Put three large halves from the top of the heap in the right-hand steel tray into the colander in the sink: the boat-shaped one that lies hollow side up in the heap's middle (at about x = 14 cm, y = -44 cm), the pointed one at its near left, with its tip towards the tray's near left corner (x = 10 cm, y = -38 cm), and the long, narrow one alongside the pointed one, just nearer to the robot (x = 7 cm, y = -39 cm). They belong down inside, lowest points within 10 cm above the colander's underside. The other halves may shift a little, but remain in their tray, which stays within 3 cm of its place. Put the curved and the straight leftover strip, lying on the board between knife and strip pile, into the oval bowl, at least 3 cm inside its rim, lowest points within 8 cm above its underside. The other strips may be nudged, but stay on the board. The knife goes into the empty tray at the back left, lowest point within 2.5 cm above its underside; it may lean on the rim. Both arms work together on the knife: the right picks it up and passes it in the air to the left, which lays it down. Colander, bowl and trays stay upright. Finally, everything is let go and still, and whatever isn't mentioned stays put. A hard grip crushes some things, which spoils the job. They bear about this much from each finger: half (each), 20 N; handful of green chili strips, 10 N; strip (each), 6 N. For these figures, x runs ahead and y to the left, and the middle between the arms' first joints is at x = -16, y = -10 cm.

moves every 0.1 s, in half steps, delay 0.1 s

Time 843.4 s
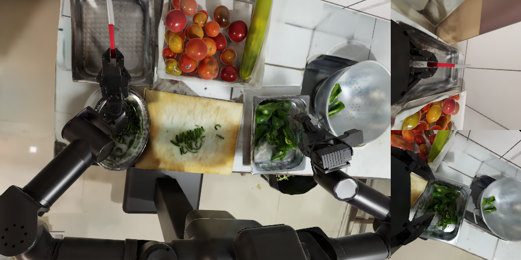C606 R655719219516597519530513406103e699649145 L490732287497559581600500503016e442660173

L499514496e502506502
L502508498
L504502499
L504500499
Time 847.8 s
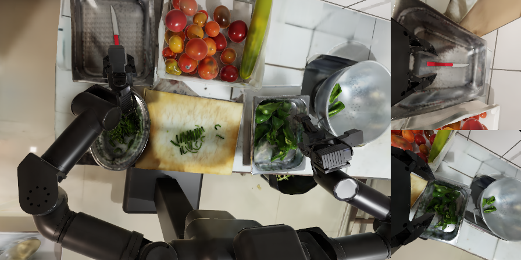C606 R655719219516597519530513406103e699649145 L494760288497582557600500506055e451671189

L498490502
L496496503
hold
hold
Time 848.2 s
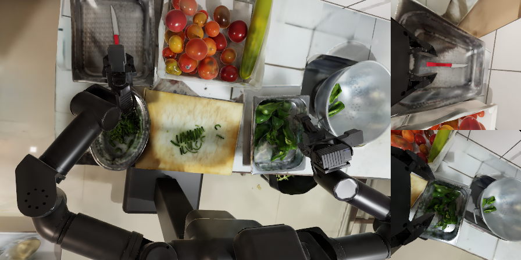C606 R655719219516597519530513406103e699649145 L494759288497582557600500506053e450669188

L495488495500502500500e493490493
L489456477498510502500e478470477
L480420448494518503500e463446453
L474392421492522503500e453432426
L475386397492524503500e451436402
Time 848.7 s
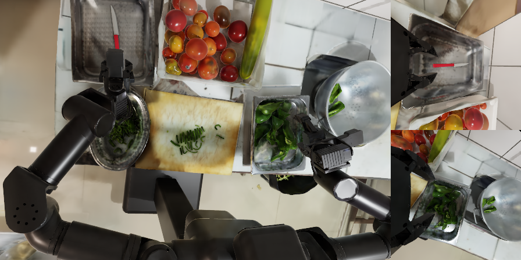C606 R655719219516597519530513406103e699649145 L492747277502585552600502494053e445662179

L482394379494524501500e459452387
L492414376493520497500e469472387
L500440391495516497500e480490404
L504462433500510498500e491500437
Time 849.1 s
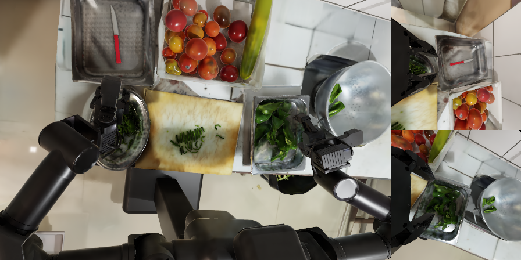C606 R655719219516597519530513406103e699649145 L491731252510588546598501478053e439654162

L502482475e496502474
L501496496
hold
hold
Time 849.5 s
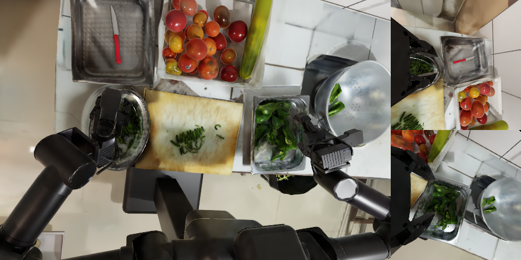C606 R655719219516597519530513406103e699649145 L491729249511588546597500476053e438654157

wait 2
L504500499e501500504
L519502505498502498500e503500518
L542506514497506496500e505502538
L566510521497508496500e509502559
L586514522495508495500e515502575
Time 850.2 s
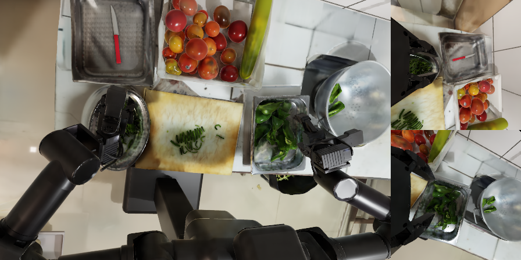C606 R655719219516597519530513406103e699649145 L496729251513588545597499475053e439655162

L604520519491508493500e523504590
L619524515491510493500e533508600
L632528507489512495500e544510607
L643534493485512496500e557512613
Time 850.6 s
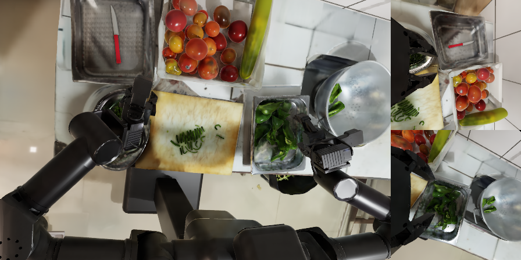C606 R655719219516597519530513406103e699649145 L517733255519590540595493471053e444656178

L649538482484512498500e569516613
L651542468482512501500e583518611
L653546454482512503500e594520606
L649548440480512505500e605522596
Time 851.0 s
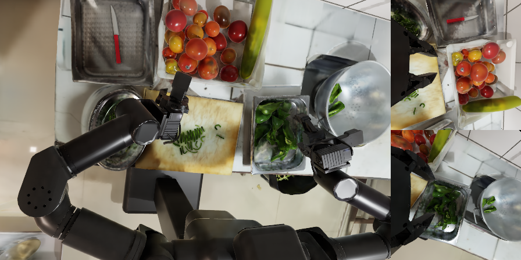C606 R655719219516597519530513406103e699649145 L549741251522594527593488466053e461659202

L643548425479512507500e613526585
L631546414481510511500e618526574
L619542404482510513500e620524559
L606538398484512514500e620524547
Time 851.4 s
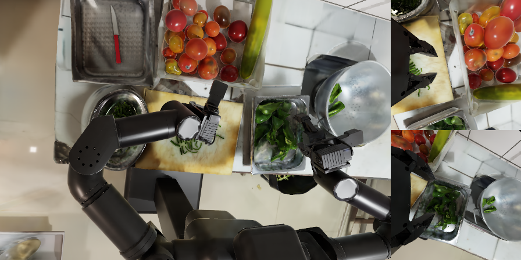C606 R655719219516597519530513406103e699649145 L572748237517597515592489463053e479663216

L591534400486512514500e616522534
L576530400486510514500e608520523
L562526410490508516500e599518514
L551520420492508513500e586516508
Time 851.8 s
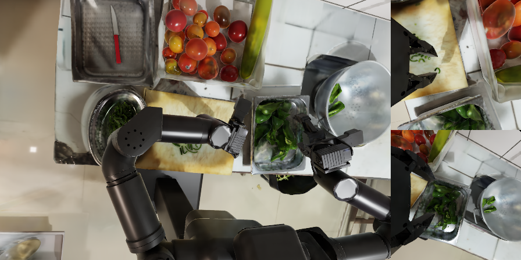C606 R655719219516597519530513406103e699649145 L588754219507600505591495459053e500667222

L538516430494508511500e569514502
L527510450495506509500e550510499
L517506467497504505500e530506500
L508504487e512502500
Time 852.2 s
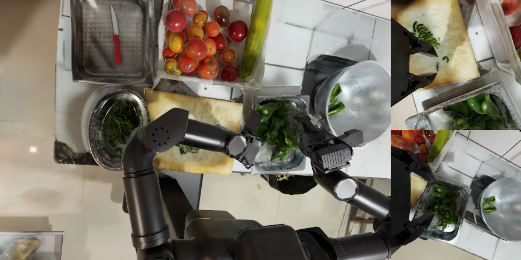C606 R655719219516597519530513406103e699649145 L595757207500600501589500455053e513669223

L501502494
hold
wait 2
L502514498
L502524500500498500500
